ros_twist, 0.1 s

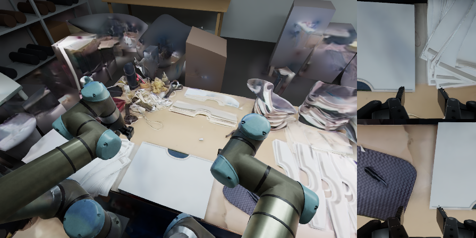R 341 -218 222, 20 -1 -98, 2 100 0, 54. L 348 279 221, 20 1 -98, 0 100 1, 54. Camera -68 -112 866, 66 20 -72, 29 -96 0

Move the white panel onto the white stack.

right_twist: {linear: {x: -0.049, y: 0.114, z: -0.274}, angular: {x: 0.03, y: 0.43, z: -0.05}}
right_gripper: {position: 0.036}
left_twist: {linear: {x: -0.038, y: -0.028, z: -0.279}, angular: {x: 0.00, y: 0.44, z: 0.02}}
left_gripper: {position: 0.035}
